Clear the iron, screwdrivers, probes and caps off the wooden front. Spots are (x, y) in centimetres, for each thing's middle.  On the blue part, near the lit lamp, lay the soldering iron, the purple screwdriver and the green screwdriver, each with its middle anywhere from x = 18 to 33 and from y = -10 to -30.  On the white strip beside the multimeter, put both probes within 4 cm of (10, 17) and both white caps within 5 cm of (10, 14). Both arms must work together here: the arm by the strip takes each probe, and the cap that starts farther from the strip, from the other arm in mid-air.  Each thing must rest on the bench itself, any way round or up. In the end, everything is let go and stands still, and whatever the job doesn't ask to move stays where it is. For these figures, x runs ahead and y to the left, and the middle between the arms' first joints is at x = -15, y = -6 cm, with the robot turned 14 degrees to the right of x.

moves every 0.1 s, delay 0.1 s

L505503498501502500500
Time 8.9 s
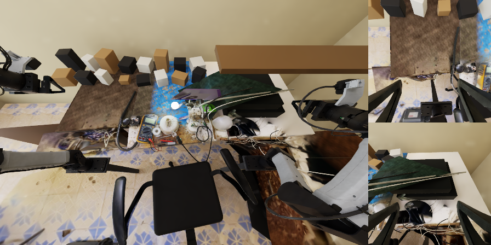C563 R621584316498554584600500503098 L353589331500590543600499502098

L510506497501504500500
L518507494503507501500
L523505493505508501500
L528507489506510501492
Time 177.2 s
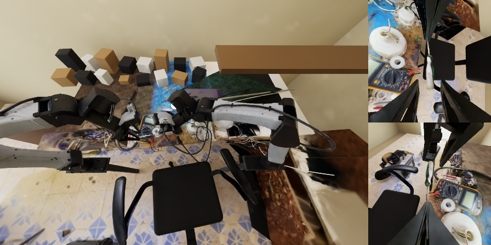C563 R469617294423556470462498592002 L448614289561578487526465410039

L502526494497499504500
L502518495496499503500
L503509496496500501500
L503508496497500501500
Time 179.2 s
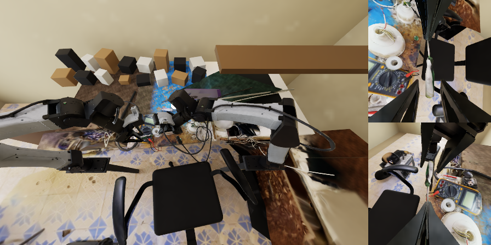C563 R469617294423556470462498592002 L450617288561578486527463411039

L499503499
L499503499
L499503499
L498503499
L498503499
L499503499
L499503499
L498503499
L498505499500501501485
L498507498500501501485
L498505499500501501469
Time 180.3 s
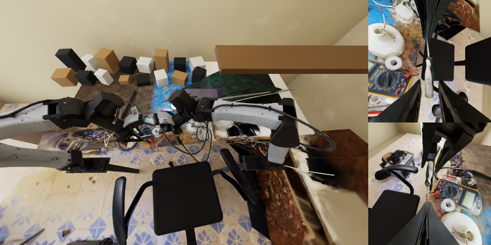C563 R469617294423556470462498592002 L450617288560578486527463411029

L499503499500500501475
L499502500500500500489
L499502500500500500489
L499502500500500500489
L499502500
L499502500
L499502500
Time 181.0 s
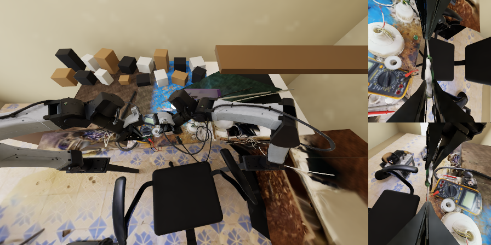C563 R469618294423557470462498592002 L450618288560578486527463411012

L499502500
L499501500
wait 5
R500499500500500501522
R500499500500500501522
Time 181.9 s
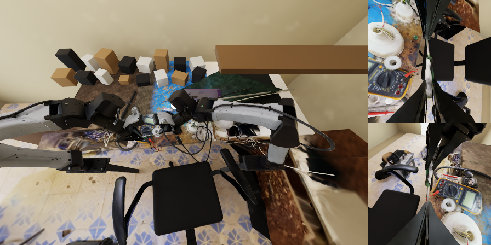C563 R469618294423557470462498592005 L450618288560578485527463411012

R500500500500500500514
hold
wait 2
R504488500500500501500 L501496510502499499490
R508476501501500503500 L503494519504499498490
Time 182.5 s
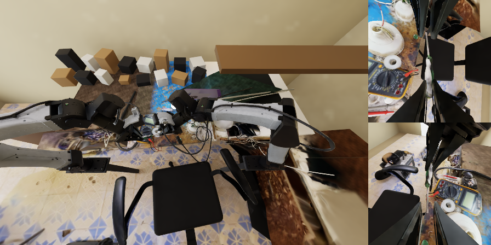C563 R469617294423556470462498592022 L450618288560579485527463411012

R514469503501500503500 L506495526505498498490
R518461504501500504500 L509496533506497498490
R530461500501500504508 L511497539507497498490
R539467495501500504508 L511499544508496499490
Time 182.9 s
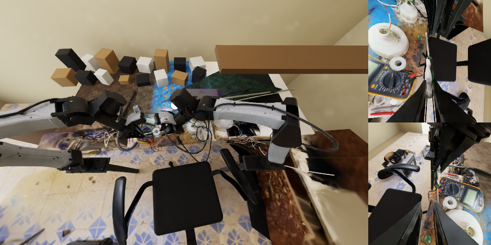C563 R472615294424557468461500592024 L451620293560579488528465411012

R535479492 L508498534507497499490
R535492487501500500512 L508499536507497499490
R537501483501500499512 L509499540508497499490
R538501481501501499506 L510500543508497499490
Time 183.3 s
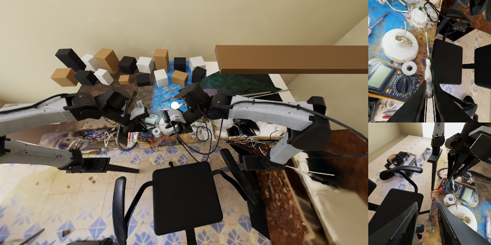C563 R481609292423556468461499592038 L452622302560580493531469410012

R538496481502501501509 L509503545508496500490
R538495481502502501509 L509503549508496500490
R535499482 L509502548508496500490
R523501490 L509504548509496500490
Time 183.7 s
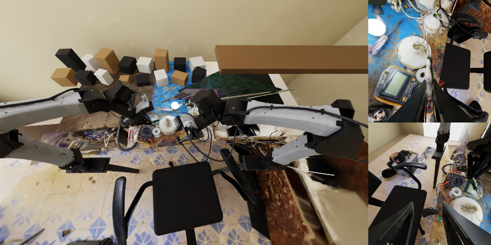C563 R492609286423556468461499592050 L455626314559581499535473410012

R512502498 L509504549509496500490
R506504502 L508504547508496500490
R506504502 L507506549508496501490
R506504501 L508507550508495501490
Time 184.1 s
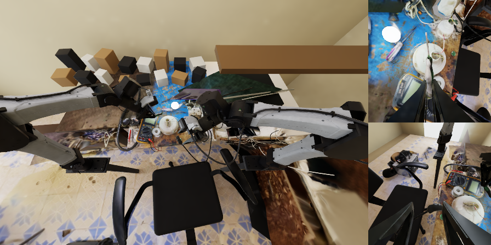C563 R495608285423556469461498592050 L457630326558582505538479410012

R506504500 L508506548508496501490
R506504501 L507507548508495501490
R506504501 L507507550509495501490
R506504501 L507506548508495501490
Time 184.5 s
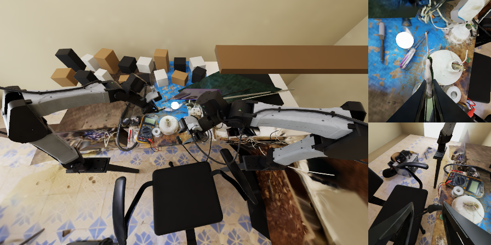C563 R495608285423556469461498592050 L460634338556582511541484410012

R506504500 L506508549508495502490
R506504500 L506509551508495501490
R506503500 L505509548508495501490
R506502500 L504511548508495502490
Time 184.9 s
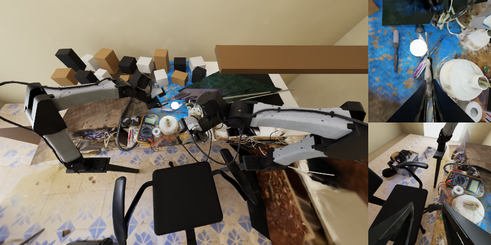C563 R495609285423556469461498592050 L463638350554582518544490411012

R506501500 L505512549508495502490
R505501500 L505509545508496501490
R505500500 L503514543507495501490
R505501500 L503517542507495501490
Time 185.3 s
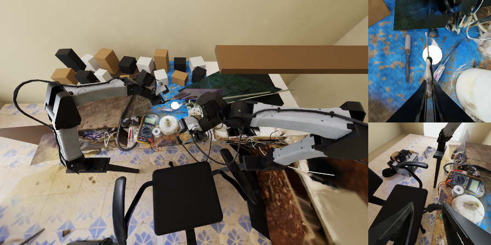C563 R495609285423556469461498592050 L465644361552582524547496412012

R505500500 L500525531505496502490
R505501501 L495529519502497503490
R505500500 L493528512500497503490
R505500500 L494526508500498502490
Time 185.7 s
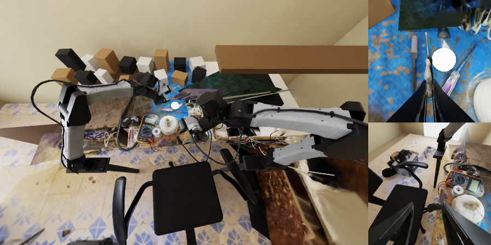C563 R495609285423556469461498592050 L467651367551581528549499413012

R505500500 L493528506500498502490
R505500500 L492527504499498503490
R505501500 L492526503498498503490
R505501500 L493523503499498503490
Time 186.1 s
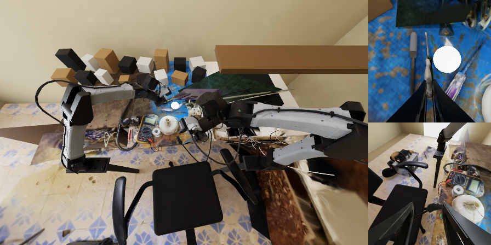C563 R495610285423556469461498592050 L467656368551581528549500413012

R505499500 L494522503499498502490
R504498500 L494520503499498502490
R504498500 L496516502
R504498500 L498511502
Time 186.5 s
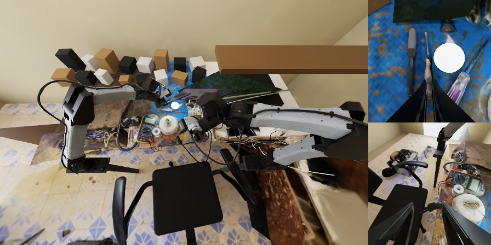C563 R495610285424557469462498592050 L467658368551581529549500413012

R504498500 L499508502
R504498500 L498508503
R503498500 L497508504
R502499500 L497508504
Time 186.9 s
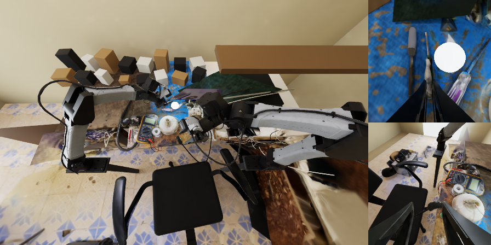C563 R496610285423556470462498592050 L467658368551581529549500413012

L497508504
L497506504
L499502504
L500499504
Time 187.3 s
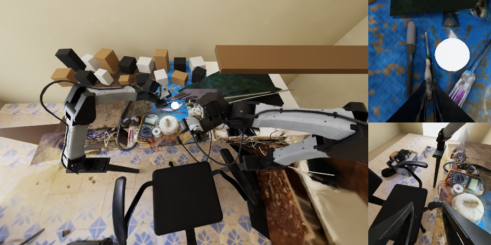C563 R496609285423556470462498593050 L466660368549582528550500413012

L501499503
L501499503
L501499503
L501499503
L500499503
L500499503
L500499503
L501499503
L501499502
L500499502
L500499502
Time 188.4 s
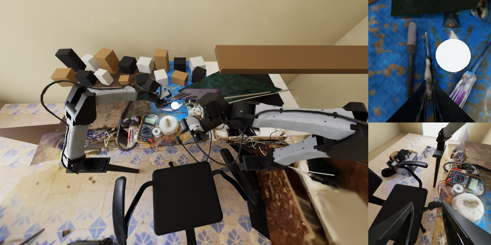C563 R496610285423557470462498593050 L466660368549582529550500414012

L500499502
L501499502
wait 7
L500499500501501500514
L500499500501501500514
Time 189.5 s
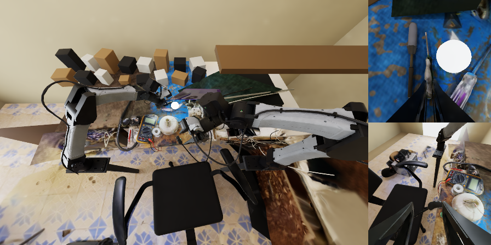C563 R496610285423556470462498593050 L466660369549582529551500414013

L500499500501501500511
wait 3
L500485499502501499500
L500472499503501498500
L499462500503501497500
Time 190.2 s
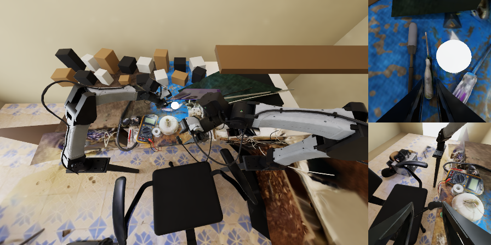C563 R496610285423556470462498593050 L466660368549582529550500414024

L499451502504501496500
L497443498504503495500
L494440495503505495500
L485438491503507496510
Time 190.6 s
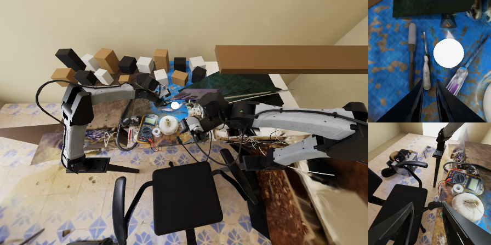C563 R496610285423556470462498593050 L465655366548584527549499413024

L479439490502508497510
L473438488503510499513
L470439486503511500509
L472439487504512499512
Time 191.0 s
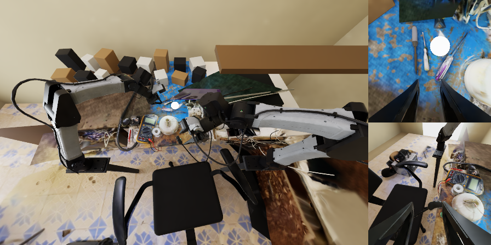C563 R496610285423556470462498593050 L457642362547586521544498410040

L475438490505512498508
L485453495506509497500
L494469498505506496500
L498484497503504497500
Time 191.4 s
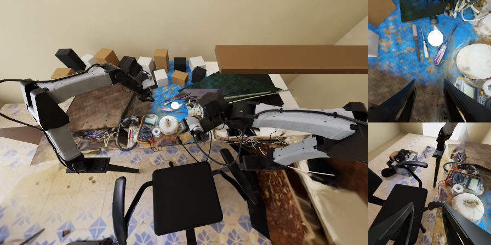C563 R496610285423556470462498593050 L449631359546587518536500407049

L497490497501502498500
L496493496
L495496496500500499500
L495499496
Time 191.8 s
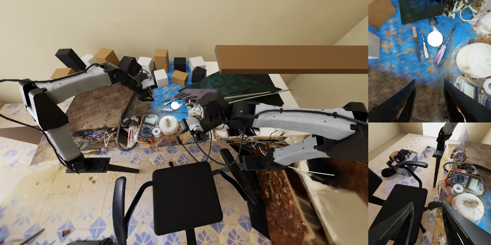C563 R496610285423556470462498593050 L449631359546587518534501406049

L495498496
L495496497
L496494497
L496493497
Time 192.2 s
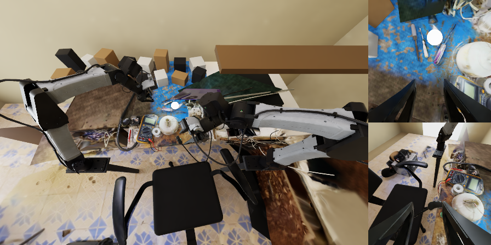C563 R496610285423556470462498593050 L448632359546587517534500406049

L496493498
L496494497
L496493498
L496493497
L496493497
L496493497
L496493497
L496493497
L497492498
L498491500
L499493500
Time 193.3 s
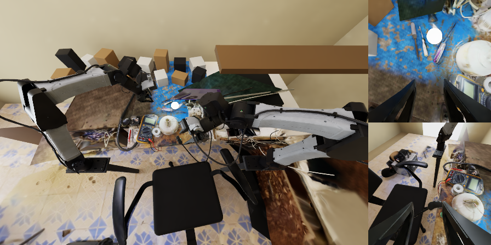C563 R496610285423556470462498593050 L447632358546587517535500406049

L500496499
L500497499
L501497499
L500497499
L500497499
L501497499
L500497499
L500497499
L501497499
L501496499
L501496499
L501496499
L501496499
L500496499
L501496499
L500497499
hold
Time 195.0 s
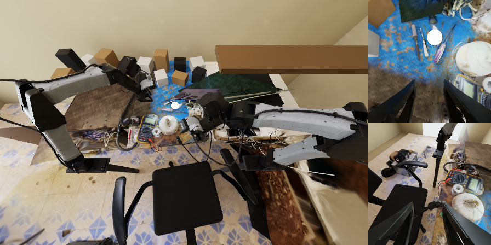C563 R496610285423556470462498593050 L447631358546587518535501406049

hold
hold
hold
hold
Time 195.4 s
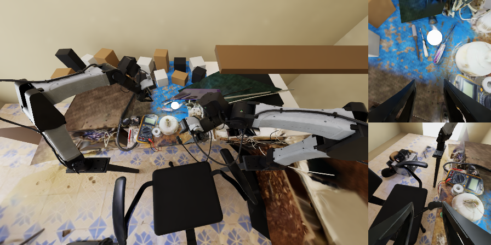C563 R496610285423556470462498593050 L447631358546587518535501406049

done
